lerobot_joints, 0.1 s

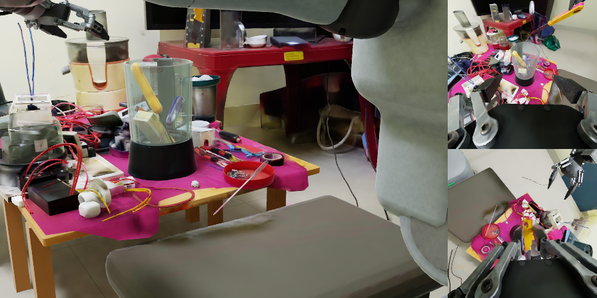R joints 56 73 -68 64 45 5 -79, 523 108 395, -2 52 -85, 59 69 41, 21. L joints -51 -10 80 -80 -68 16 65, 546 338 319, 45 -76 -47, -86 -51 0, 101. Camera -410 625 398, 82 -50 -29, -52 -85 0
{"right_j1.pos": 55.7, "right_j2.pos": 73.4, "right_j3.pos": -67.7, "right_j4.pos": 64.2, "right_j5.pos": 45.0, "right_j6.pos": 5.5, "right_j7.pos": -78.9, "right_grip.pos": 21, "left_j1.pos": -50.9, "left_j2.pos": -9.8, "left_j3.pos": 80.1, "left_j4.pos": -79.7, "left_j5.pos": -67.7, "left_j6.pos": 15.8, "left_j7.pos": 65.2, "left_grip.pos": 100}

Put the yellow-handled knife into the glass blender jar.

{"right_j1.pos": 54.9, "right_j2.pos": 77.9, "right_j3.pos": -66.1, "right_j4.pos": 55.5, "right_j5.pos": 50.7, "right_j6.pos": 3.3, "right_j7.pos": -79.7, "right_grip.pos": 0, "left_j1.pos": -50.9, "left_j2.pos": -9.8, "left_j3.pos": 80.1, "left_j4.pos": -79.7, "left_j5.pos": -67.7, "left_j6.pos": 15.8, "left_j7.pos": 65.2, "left_grip.pos": 100}
